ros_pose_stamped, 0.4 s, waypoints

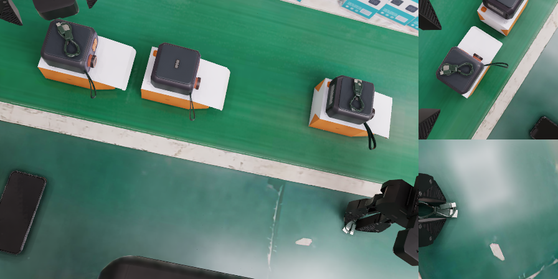R 251 -408 16, -23 9 -97, 37 93 0, 25. L 468 266 211, 0 0 -100, -52 85 0, 108. Camera 159 35 845, 23 -10 -97, 19 -97 15
right_pose: {position: {x: 0.2508, y: -0.4077, z: 0.0158}, orientation: {x: -0.186, y: -0.975, z: -0.024, w: 0.121}}
right_gripper: {position: 0.0250}
left_pose: {position: {x: 0.4680, y: 0.2661, z: 0.2107}, orientation: {x: 0.271, y: -0.962, z: -0.001, w: 0.000}}
left_gripper: {position: 0.1078}

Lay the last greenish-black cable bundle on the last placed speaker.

right_pose: {position: {x: 0.2501, y: -0.4092, z: 0.0264}, orientation: {x: -0.184, y: -0.975, z: -0.024, w: 0.119}}
right_gripper: {position: 0.0189}
left_pose: {position: {x: 0.4680, y: 0.2660, z: 0.2116}, orientation: {x: 0.274, y: -0.962, z: 0.001, w: -0.001}}
left_gripper: {position: 0.1075}
